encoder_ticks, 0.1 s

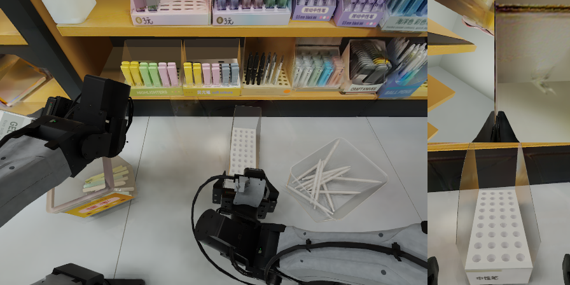R joints 70 92 33 8 70 50, 246 -58 92, 96 -12 -27, -12 -99 1, 98. L joints -15 73 54 -32 -83 100, 291 367 266, 34 93 -10, -84 26 -47, 2. Camera 25 20 581, 56 0 -83, 0 -100 0
2848,3099,2420,2135,2839,2616,98,1873,2883,2663,1678,1109,3187,2

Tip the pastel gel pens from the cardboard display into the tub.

2848,3099,2420,2135,2839,2616,98,1884,2820,2643,1709,1170,3081,0
